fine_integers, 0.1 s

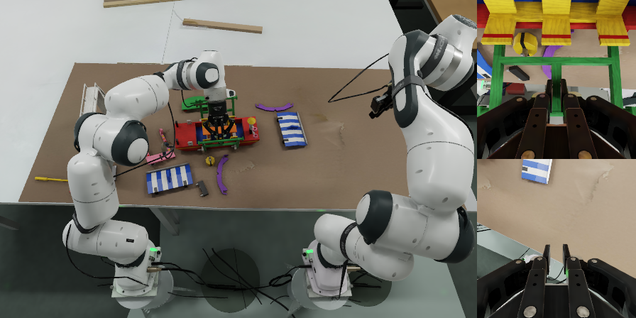R 389 -478 349, -6 20 -98, 37 -90 -21, 19. L 420 52 111, -65 -10 -75, 14 -99 0, 12. Camera -189 -7 1126, 46 -1 -89, 0 -100 2
38859,-47767,34918,-28767,-5667,365,1933,41953,5168,11116,28846,2072,-10875,1203

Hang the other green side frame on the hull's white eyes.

38861,-47773,34915,-28769,-5668,365,1902,41526,5206,11029,28801,2120,-10905,0
